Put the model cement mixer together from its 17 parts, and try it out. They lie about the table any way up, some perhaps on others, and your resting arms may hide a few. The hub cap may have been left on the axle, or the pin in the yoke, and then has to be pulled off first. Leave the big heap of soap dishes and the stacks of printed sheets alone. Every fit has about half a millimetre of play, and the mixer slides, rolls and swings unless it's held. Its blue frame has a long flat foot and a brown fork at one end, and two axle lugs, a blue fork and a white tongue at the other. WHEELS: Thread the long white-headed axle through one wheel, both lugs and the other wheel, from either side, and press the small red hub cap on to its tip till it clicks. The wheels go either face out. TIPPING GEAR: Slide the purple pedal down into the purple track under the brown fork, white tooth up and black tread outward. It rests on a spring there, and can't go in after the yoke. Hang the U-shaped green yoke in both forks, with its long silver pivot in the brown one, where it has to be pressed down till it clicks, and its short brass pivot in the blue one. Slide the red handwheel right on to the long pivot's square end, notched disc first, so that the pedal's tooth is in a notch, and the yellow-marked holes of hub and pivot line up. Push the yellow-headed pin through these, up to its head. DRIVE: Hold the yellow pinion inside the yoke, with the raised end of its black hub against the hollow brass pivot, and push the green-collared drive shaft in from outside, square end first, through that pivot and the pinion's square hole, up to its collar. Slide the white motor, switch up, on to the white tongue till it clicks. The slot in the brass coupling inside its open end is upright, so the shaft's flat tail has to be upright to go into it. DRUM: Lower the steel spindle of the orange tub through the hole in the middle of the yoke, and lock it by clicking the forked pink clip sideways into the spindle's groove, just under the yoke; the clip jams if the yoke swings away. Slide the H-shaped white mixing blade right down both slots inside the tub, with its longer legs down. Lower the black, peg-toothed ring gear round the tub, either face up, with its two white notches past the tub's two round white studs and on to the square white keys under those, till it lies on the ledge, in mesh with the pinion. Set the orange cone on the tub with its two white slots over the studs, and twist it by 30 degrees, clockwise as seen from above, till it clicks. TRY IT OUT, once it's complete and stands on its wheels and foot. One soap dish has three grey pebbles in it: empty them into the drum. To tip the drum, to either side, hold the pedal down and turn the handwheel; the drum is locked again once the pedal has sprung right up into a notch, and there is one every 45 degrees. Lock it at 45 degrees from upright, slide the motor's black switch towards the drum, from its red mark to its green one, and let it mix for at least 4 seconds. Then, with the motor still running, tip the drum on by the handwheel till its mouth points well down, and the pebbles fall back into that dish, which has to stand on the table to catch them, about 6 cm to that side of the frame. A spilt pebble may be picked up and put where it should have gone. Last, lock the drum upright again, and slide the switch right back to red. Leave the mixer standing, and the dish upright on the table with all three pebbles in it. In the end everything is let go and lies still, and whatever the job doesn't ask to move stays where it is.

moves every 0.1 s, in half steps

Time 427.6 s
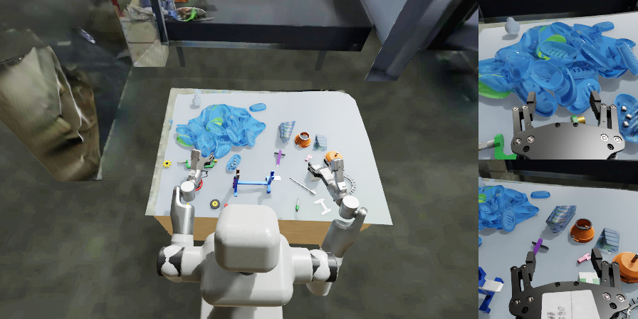C560 R587754389478527594597500523071e576781268 L453783423520523595598500479070e434782282

R505500489489502500500 L500470494
R511498477477504501500 L500440492
R513488477477504498500 L498430493
R522486463476506496500 L495428490500502500500
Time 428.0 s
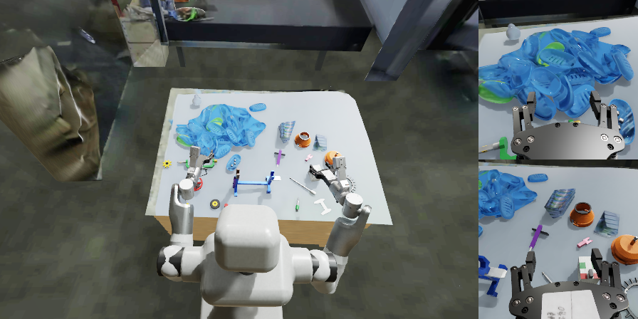C560 R589755385480541589598505520071e583778268 L453774421521525595598499479070e434782283

R528490444473506497500 L495428485494504500500
R522488463484504496500 L495446490e477494519
R519502463479504496500e624398421 L496462496500502500500e481494515
R525502447472504495500e625370420 L488474472490506502500
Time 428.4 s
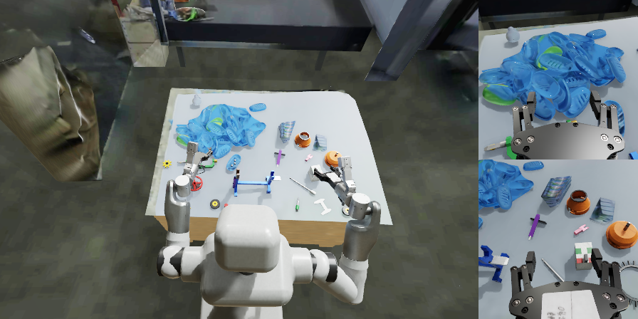C560 R592752378482549585598507517071e601765259 L452766418524529593597498476070e430781286

R532500434466506495500e615350422 L479462450483512500500
R533498435467506494500e589360435 L472462451486510500500
R527498448467506494500e572368461 L470470450489508500500
R522500465470504494500 L471480440486510500500
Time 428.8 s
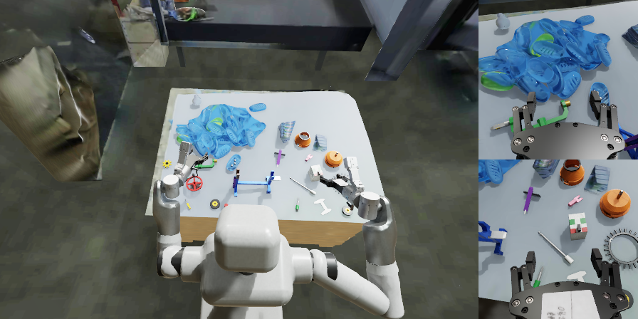C560 R597751368485565574599509512071e616742249 L448760407531539587595494468070e422779286

R518502475473504497500 L467484439487508502500
R512502487486504498500 L466486440490506502500
R507502496 L467492436487508502500
Re505470489 L464496439487508502500e387440448
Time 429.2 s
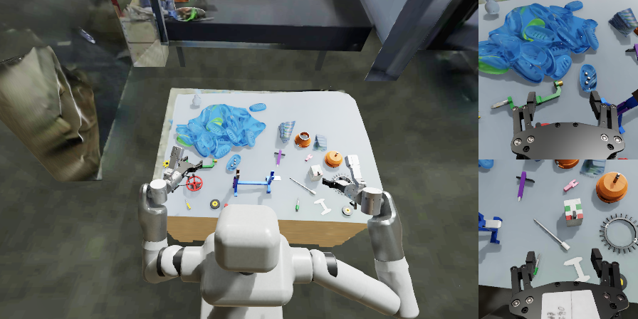C560 R599751366487572569599509509071e620732249 L443757395538546581592489463070e410774280

Re507464487 L460500443486506506500e398434448
R500504497 L466502449486506506500
R500504497 L472502457487506505500
L481502465490504502500
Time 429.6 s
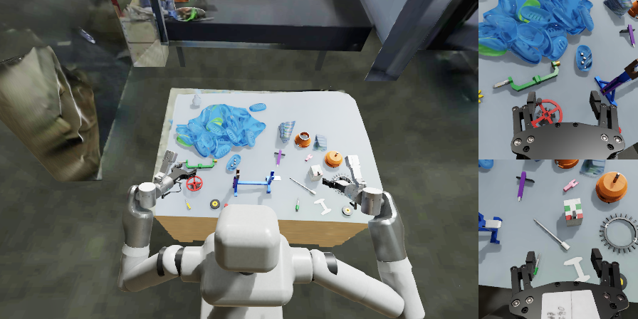C560 R599751365487572568599509509071e621728247 L438757385541553574590487459070e395763272

Re504474493 L482502475493502502500
Re504468493 L487502479493504502500
R501504499 L490502482492506500500e464458485
R499504499 L490502485490506502500e463456490
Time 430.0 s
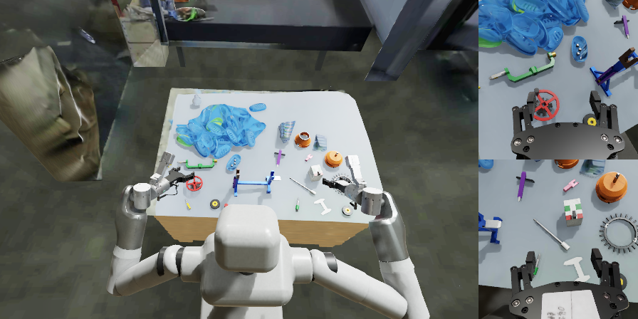C560 R599751365487572568599509509071e621724246 L437757381544557570589485457070e389757269

L487504488492504503500
Re503480497 L490502488493504502500
Re503476494 L493502487492504500500e473458491
L493502487492504500500e469450490
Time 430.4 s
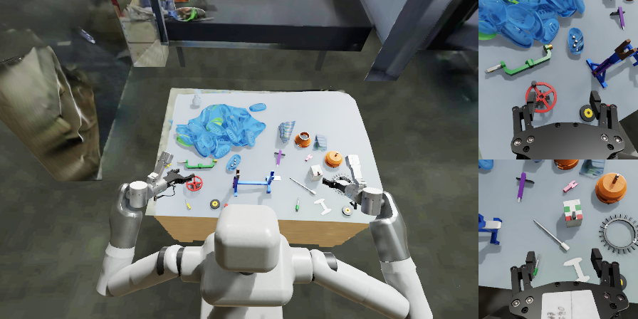C560 R599751365488572569599509509071e622722245 L435757378546560565587482454070e385751268

L490504493
L496502499
hold
hold
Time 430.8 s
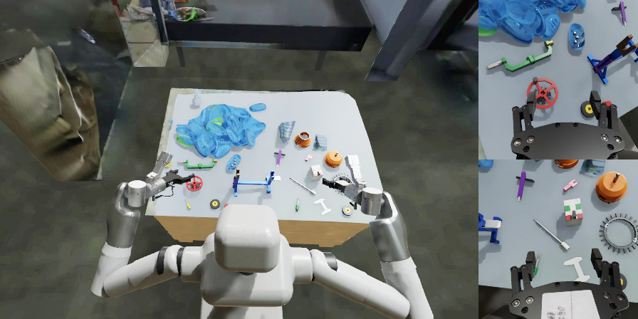C560 R599751365488572568599509509071e621722244 L434758378546562564587482454070e383747266

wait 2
R518488478501498499500 L481490482502498504500
R536478457 L461480463500496508500
R547470451503500497500 L453476456502494510500e496468446
R548468452e472494446 L451476456500496508500
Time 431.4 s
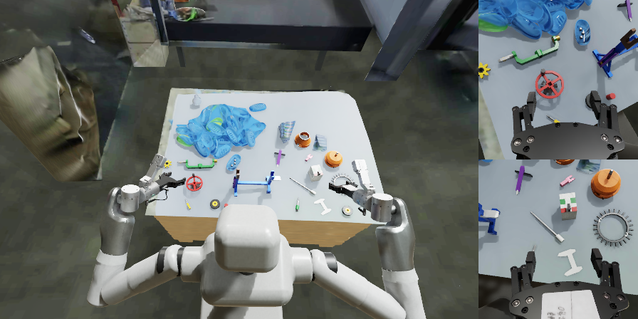C560 R604747358486571569599507512071e618725238 L428753371542563565589487456070e383744259

R548468449504500498500e470480444 L449478452499498507500
R554474443 L446476452499496507500
R551476443 L446476452499496507500e507460438
R551474446501502499500 L446476452499496507500
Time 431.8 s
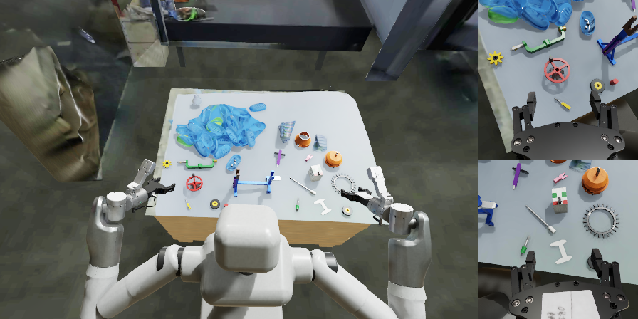C560 R612741347486570570599506514071e612721228 L418748362538565566590491457070e384738249

R552472445 L443476452499496507500
R548476449501502499500 L443474452500494506500
R540480458501500496500 L448476456500494506500e519450439
R532486467 L456480462500496506500e518446443
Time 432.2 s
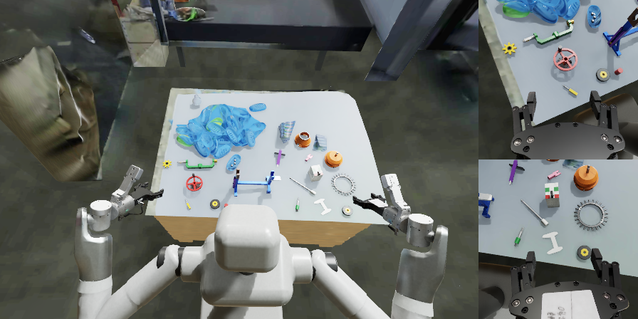C560 R620736338486570570599504515071e607718222 L409742353535566567591494458070e387731238

R528490474e490508490 L462490467497496506500
R517494485e497520500 L470492474499496504500
R506494497 L477490481499498504500
L480492484499498504500e511478480
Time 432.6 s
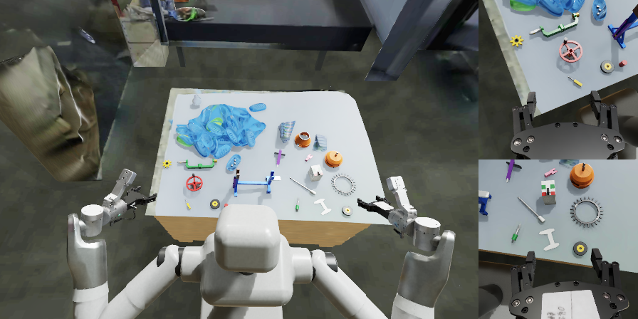C560 R622735336487570570599504515071e606719221 L404740349532567567591497460070e390726233

L483494486e509480481
L485496486500498503500
Re502516504 L488496489500498503500
Re502516504 L488496489500498503500
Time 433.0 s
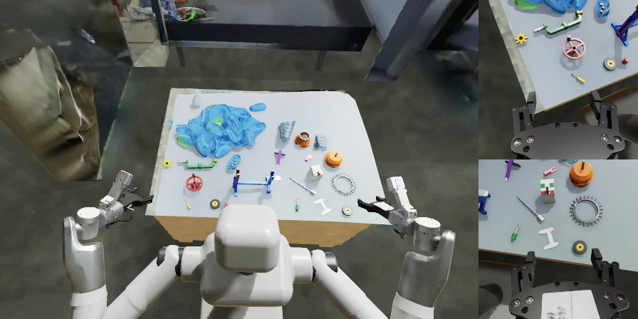C560 R623735335487570570599504514071e606720221 L401739347530568567592499460070e391724230

L490496490499498504500
L488496492
L494498495
L497500497
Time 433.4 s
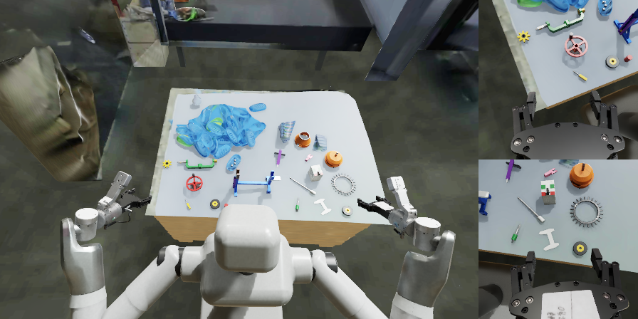C560 R622735336487570570599504514071e606721222 L400738346529568567592500461070e392723230

hold
hold
R500504503e500504500
R497510509503498503500e502514504
R493520519503498506500e505524510
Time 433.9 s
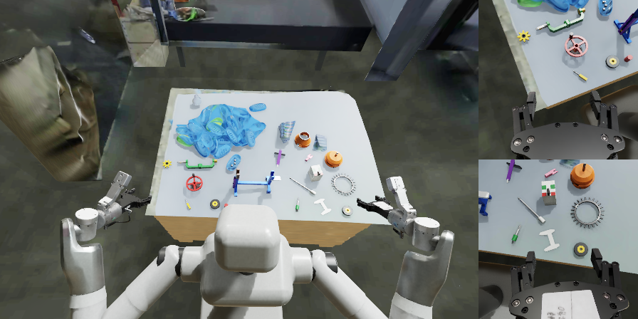C560 R622737337486569571599505515071e607722223 L400738345528568567592500461070e392723230

R488528527504498507500e510534518
R481536537505496510500e512542525
R472540548506492511500e515548534
R465542558506490511500e517552543
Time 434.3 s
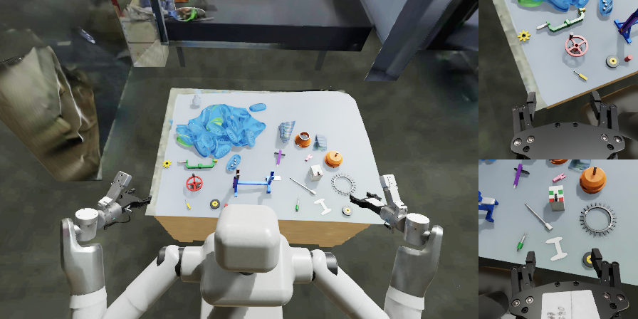C560 R618745345479566572598511518071e609730228 L400739345528568567592500461070e392723229

R457542566506490508500e518552550
R447540571507488507500e519550556
R438536574506484505500e519546562
R431530576504484501500e520540569
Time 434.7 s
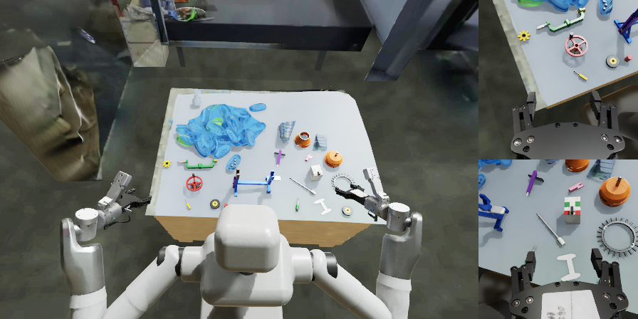C560 R608753358471563572595514527071e613740239 L400739345528568567592500461070e392723229

R431524576504484498500e519532570
R428518570506482497500e518526569
R433514566505482494500e517518566
R437510558503484491500e516512565
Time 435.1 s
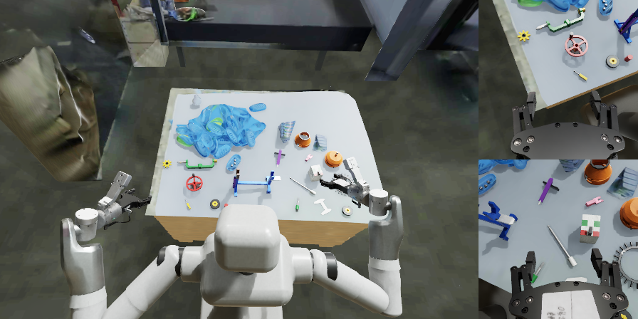C560 R595758372465563570592510537071e616744252 L400739345528568567592500461070e392723229

R442508553504486490500e514506560
R452504545504488490500e513500551
R460504537504490490500e510498542
R470502529504492490500e508496535
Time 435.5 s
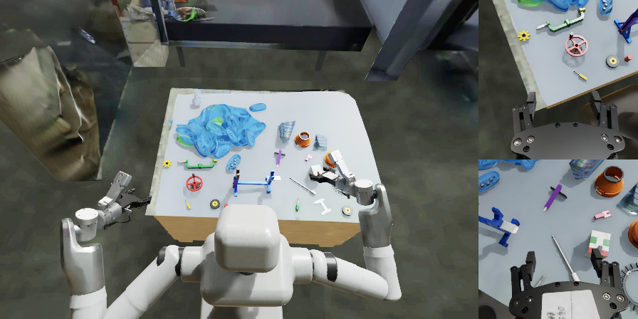C560 R586759380464564568590503544071e619745261 L400739345528568567592500461070e392723229

R478500520501494493500e506496525
R488498513e503496517
R496498507e502498507
hold
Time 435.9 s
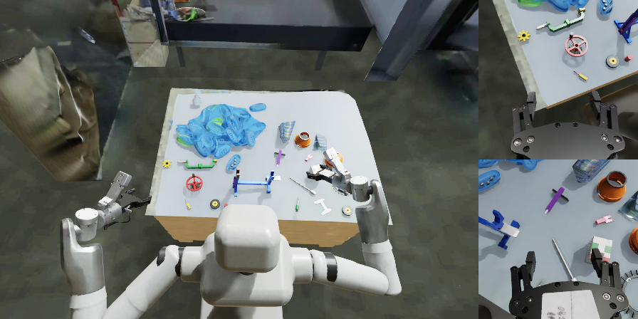C560 R584759382464565568589501546071e620744265 L400739345528568567592500461070e392723229

hold
hold
hold
R499508501490494490460
R499516501478488479460
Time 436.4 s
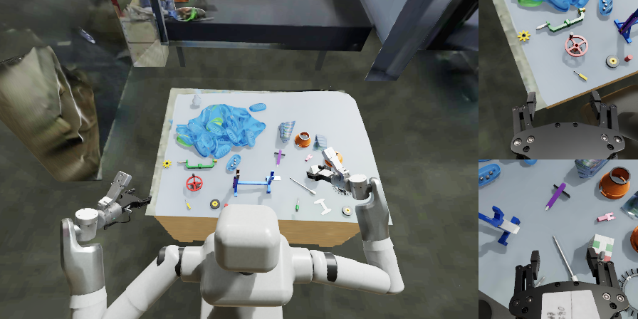C560 R584761382465569563587500549051e621740267 L400739345528568567592500461070e392723229

R499526507474484475465
R498538511472484477484e527404567
R499552516471484475494e507458580
R498558520472484474500e491494594
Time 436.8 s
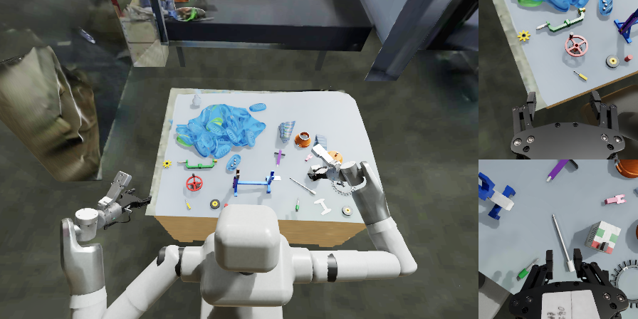C560 R584770383472585544581496558026e625727280 L400739345528568567592500461070e392723229

R487564526471482475500e482506601
R480564527474482478500
R486538520484490488500
R489542514484492488500
